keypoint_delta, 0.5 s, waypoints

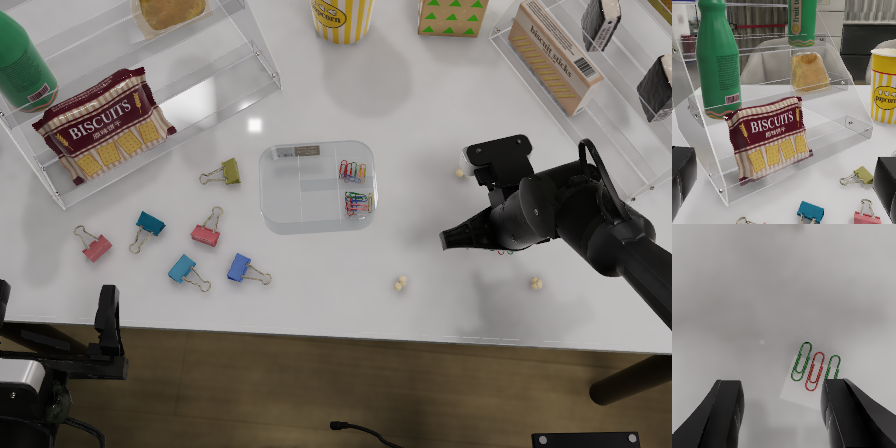R 191 798 294, -8 98 19, 97 3 24, 37. L -277 672 183, 5 3 100, 100 6 -5, 90. Camera 850, 0 93 36, 100 0 0

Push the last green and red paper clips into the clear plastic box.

R510508500513501516525498489 L500500500500500500500500500
